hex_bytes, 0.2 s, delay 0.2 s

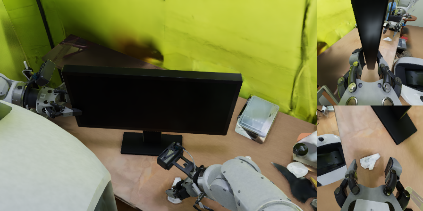R 56 813 418, -47 78 41, 65 -1 76, 87. L -225 678 584, 98 19 -5, -5 2 -100, 31. Camera 863, 0 76 66, 100 0 0

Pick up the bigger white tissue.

7F67F17E36EF80A96D52E800800800800800800CB8
